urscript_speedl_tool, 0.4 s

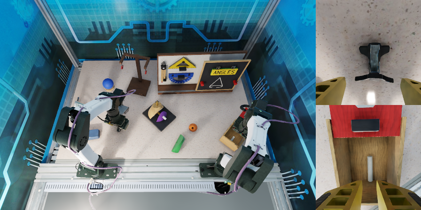R 408 854 328, 11 99 13, 74 0 -68, 16. L -231 916 391, -2 99 -11, 93 -2 -36, 64. Camera 961, -1 87 50, 100 1 0

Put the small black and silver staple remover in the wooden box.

speedl(in_tool([0.000, 0.000, 0.000, 0.00, 0.00, 0.00]), a=5) # right
rq_move(210) # right
speedl(in_tool([0.000, -0.002, 0.001, 0.00, -0.01, 0.00]), a=5) # left
rq_move(78) # left
